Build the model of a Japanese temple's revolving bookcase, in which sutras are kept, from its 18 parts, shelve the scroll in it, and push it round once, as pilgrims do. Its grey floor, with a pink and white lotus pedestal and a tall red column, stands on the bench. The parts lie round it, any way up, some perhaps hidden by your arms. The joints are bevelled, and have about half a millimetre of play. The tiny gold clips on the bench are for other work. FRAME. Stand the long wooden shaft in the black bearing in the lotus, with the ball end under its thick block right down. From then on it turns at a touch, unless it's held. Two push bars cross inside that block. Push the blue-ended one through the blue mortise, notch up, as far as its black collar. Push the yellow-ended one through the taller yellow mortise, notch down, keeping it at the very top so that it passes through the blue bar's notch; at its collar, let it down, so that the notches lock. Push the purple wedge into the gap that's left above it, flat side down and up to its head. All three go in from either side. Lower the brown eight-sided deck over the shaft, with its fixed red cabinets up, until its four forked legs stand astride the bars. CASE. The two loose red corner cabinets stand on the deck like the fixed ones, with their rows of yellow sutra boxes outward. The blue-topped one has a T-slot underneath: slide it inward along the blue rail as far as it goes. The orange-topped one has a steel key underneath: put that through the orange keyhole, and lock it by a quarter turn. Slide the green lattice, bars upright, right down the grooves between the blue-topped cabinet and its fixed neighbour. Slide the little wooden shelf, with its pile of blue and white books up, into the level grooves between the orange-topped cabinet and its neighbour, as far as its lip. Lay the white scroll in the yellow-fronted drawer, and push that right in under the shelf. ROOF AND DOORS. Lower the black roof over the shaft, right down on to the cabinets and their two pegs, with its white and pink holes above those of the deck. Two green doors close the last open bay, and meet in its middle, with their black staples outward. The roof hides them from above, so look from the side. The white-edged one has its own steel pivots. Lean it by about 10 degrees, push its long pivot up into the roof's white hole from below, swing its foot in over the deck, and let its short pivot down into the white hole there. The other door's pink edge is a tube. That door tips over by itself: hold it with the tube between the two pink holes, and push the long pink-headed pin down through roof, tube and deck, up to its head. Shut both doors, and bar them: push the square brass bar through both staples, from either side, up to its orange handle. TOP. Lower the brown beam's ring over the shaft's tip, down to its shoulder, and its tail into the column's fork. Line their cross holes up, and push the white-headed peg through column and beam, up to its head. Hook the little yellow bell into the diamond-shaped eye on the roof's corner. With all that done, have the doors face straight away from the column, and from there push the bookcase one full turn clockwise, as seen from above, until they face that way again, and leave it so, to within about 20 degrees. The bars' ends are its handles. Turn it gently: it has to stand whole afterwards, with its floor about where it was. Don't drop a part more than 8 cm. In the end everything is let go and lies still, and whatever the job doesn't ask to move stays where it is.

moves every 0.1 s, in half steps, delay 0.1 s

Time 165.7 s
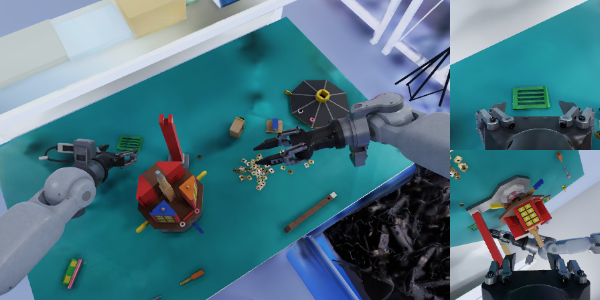C563 R519666331405527484502453412054e623591278 L424714361508570571599500489089e382634230

L501508510
L501506508498496498500
L500504504
L502500504
hold
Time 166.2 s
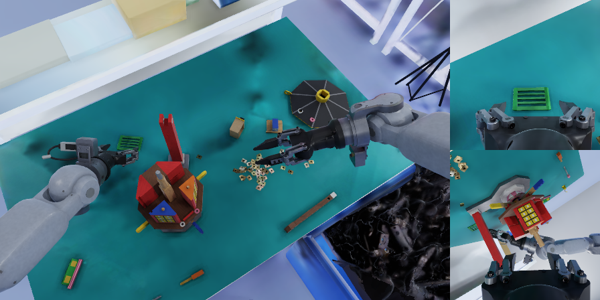C563 R519666331405527484502453412054e623591278 L424716362506571570600500491089e383634232

hold
hold
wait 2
L501518514
L502536528502500500500
L502542530
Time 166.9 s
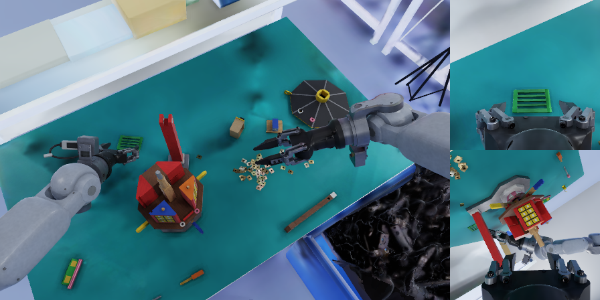C563 R519666331405527484502453412054e623591278 L424717365506570571600499492089e384635233

L498542524
L497532518
L499524512
L500514506
L502508504
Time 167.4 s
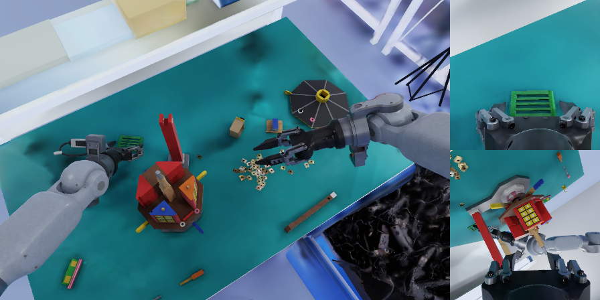C563 R519666331405527484502453412054e623591278 L424725370506570571600499492089e388639238

L502504502500502500460e500492506
L502502500500502500460e498492506
L498502498500500502460
L498502496500500500460
L498502498500500500460
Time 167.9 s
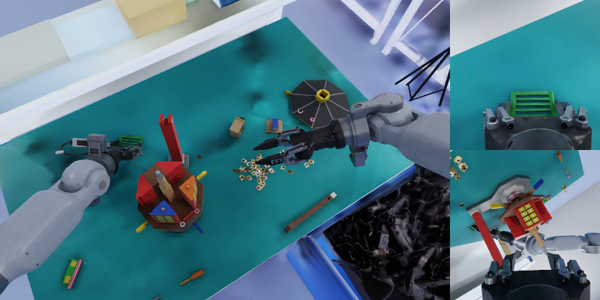C563 R519666331405527484502453412054e623591278 L424725371506570571600500491074e389638239

L500502498500500500460
L500486498
L500470496
L512444479
L523426462
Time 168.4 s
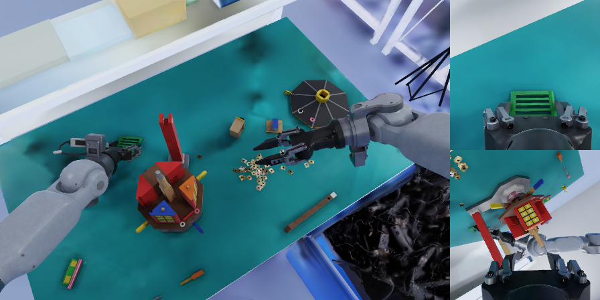C563 R519666331405527484502453412054e623591278 L424722369506571570600500492074e387637238

L524450472
L515478491
L504498500
hold
hold
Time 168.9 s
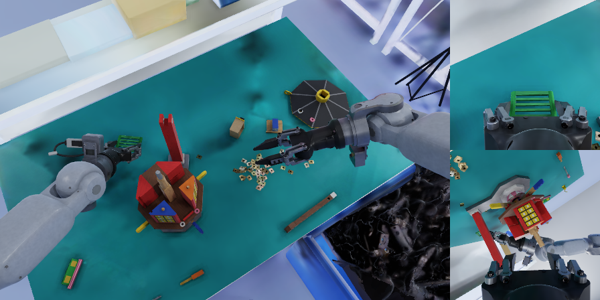C563 R519666331405527484502453412054e623591278 L427714365506570571600500491074e384634234

L513454507507504507490
L527408512517508513490
L539378513523510516490
L542380507521510514490
L542382499521510514490
L541382495523508514490
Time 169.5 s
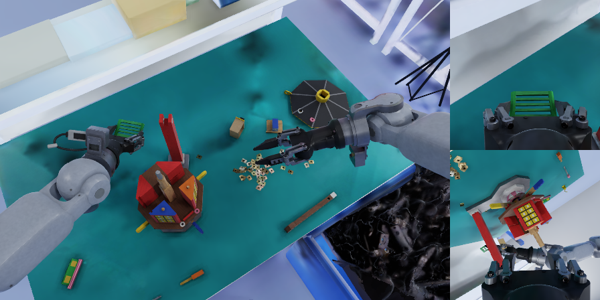C563 R519666331405527484502453412054e623591278 L433692367503560580598513487074e382629233

L541384485523508514490e487464493
L544384481523508512490e487462493
L542386475523508512490
L545390467521508512490
L553400460519508510490
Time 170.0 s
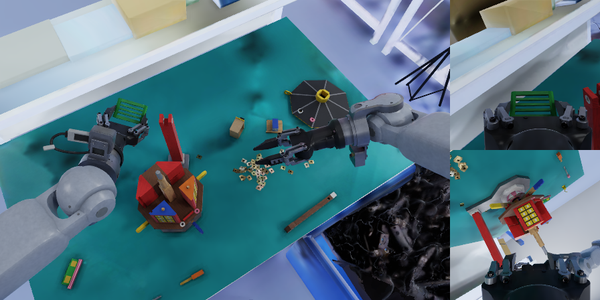C563 R519666331405527484502453412054e623591278 L442664362502544590595527485074e379623231

L566406455519510508490
L573452460512512505490
L575488470504514500490
L576510474498514500490e508494527
L545508484498508500490e504486520
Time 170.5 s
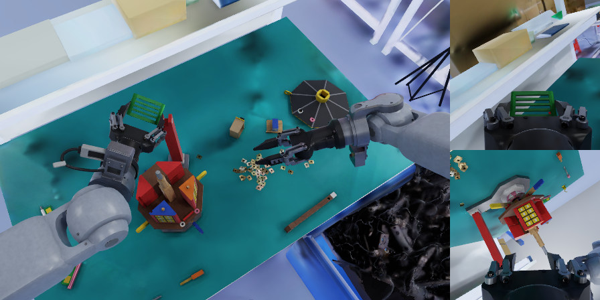C563 R519666331405527484502453412054e623591278 L458651354508535593592533480074e379622231

L545512488496508500490
L553524484494510500490
L570530479492512499490
L545522486496508500490
L545522484496508498490
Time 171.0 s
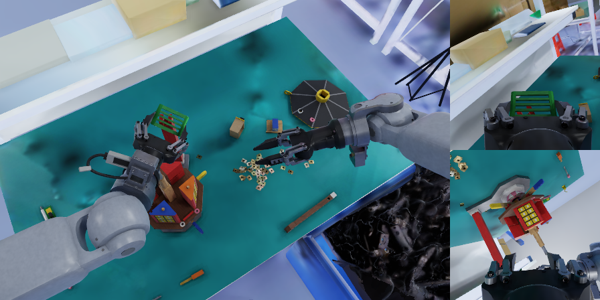C563 R519666331405527484502453412054e623591278 L471656350515539591590531471074e381622237

L556528478494510500490e512494527
L570534473492514499490e515492537
L545518486496510500490
L544520481494508500490
L554524476494510498490
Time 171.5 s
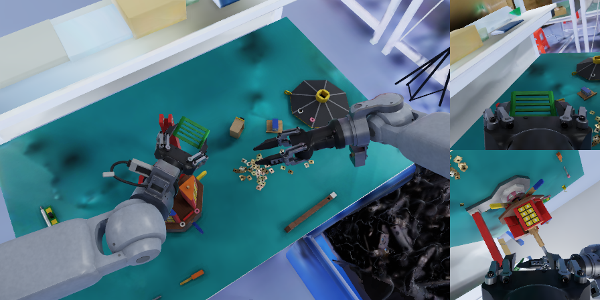C563 R519666331405527484502453412054e623591278 L483662345523543587588529463074e384622243

L567528469492512497490
L544522479494508500490e512492525
L544520477494508500490e514488527
L550522474494510500490
L565528467492512499490
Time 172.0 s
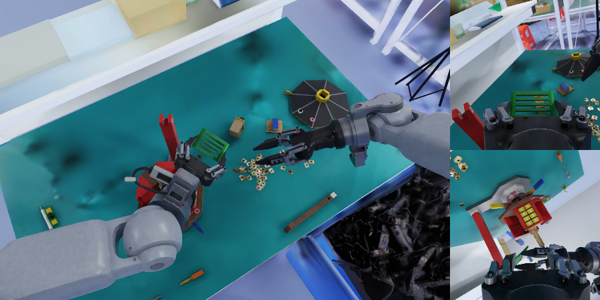C563 R519666331405527484502453412054e623591278 L495668339530548583585526455074e388623249

L542520477496508500490
L540526475494508498490e514496521
L547534470490510497490e518494526
L557540466490512499490
L536526479494506500490
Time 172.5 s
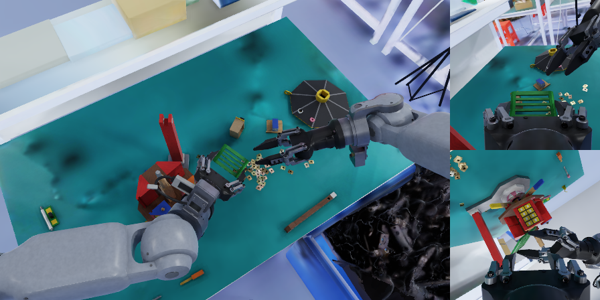C563 R519666331405527484502453412054e623591278 L507675332537552577581521446074e392624255

L523540484490502499490
L517560485484500497490
L520574481480500496490e519508518
L511548489488500499490e513498515
L506546494490498499490
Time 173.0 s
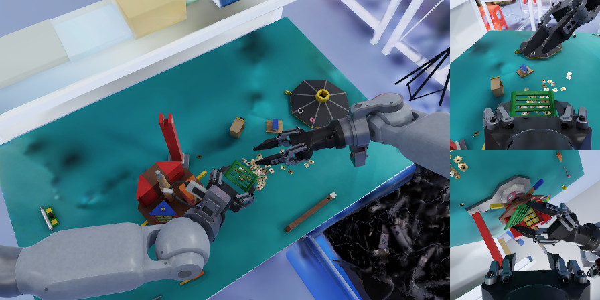C563 R519666331405527484502453412054e623591278 L513688328539560570581513443074e396627258

L502560494484496497490
L501580488480496498490
L498552496488498499490
L501552492486496497490
L499560490484494497490
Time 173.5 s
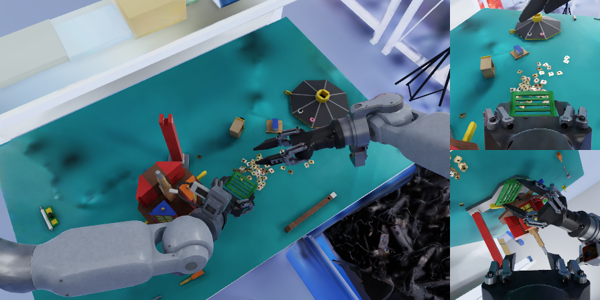C563 R519666331405527484502453412054e623591278 L513701326539567563583505444074e399630259

L499564488484496499490
L499552490488496499490
L500542494494498500490
L502536496
L502530498
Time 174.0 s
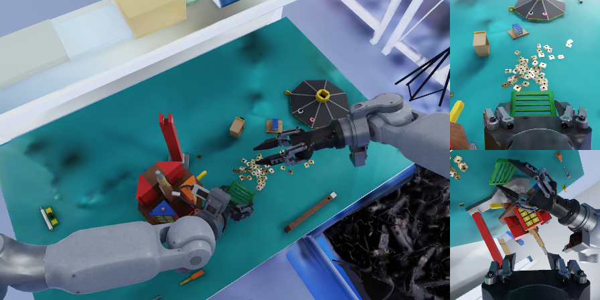C563 R519666331405527484502453412054e623591278 L513713324537573558584499446074e401634259

L502518498
L502514498
L502514500
L502516498
L502514498
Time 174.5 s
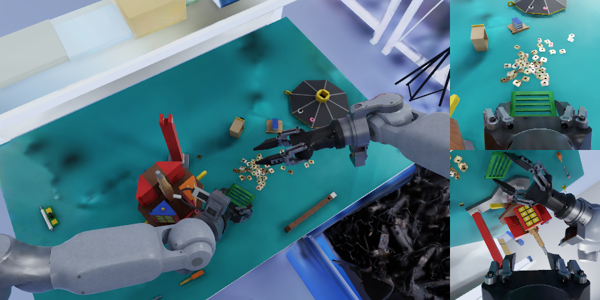C563 R519666331405527484502453412054e623591278 L513718324537573558584499446074e402636259

L502514498
L502514500
L502514498
L502508498
L502504498
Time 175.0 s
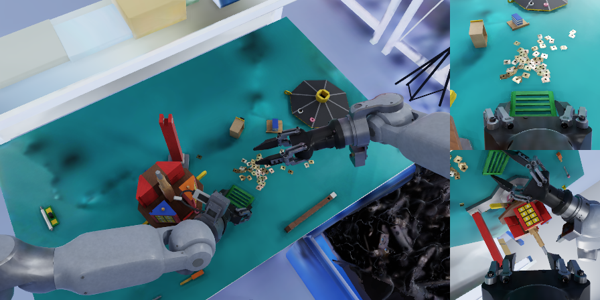C563 R519666331405527484502453412054e623591278 L513721324537573558584499446074e402637259

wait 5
L502504500
L502510500
L500512498
L498512498
L498512500
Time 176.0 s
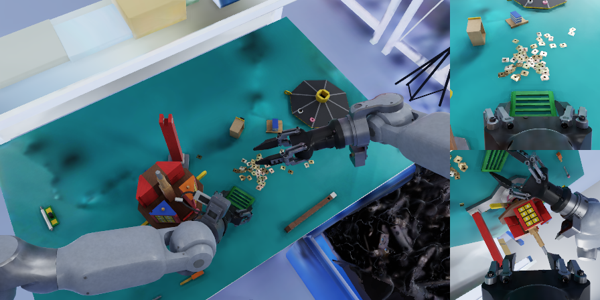C563 R519666331405527484502453412054e623591278 L513723324538573558584499446074e403638259

L500512500
L500506500
hold
hold
hold
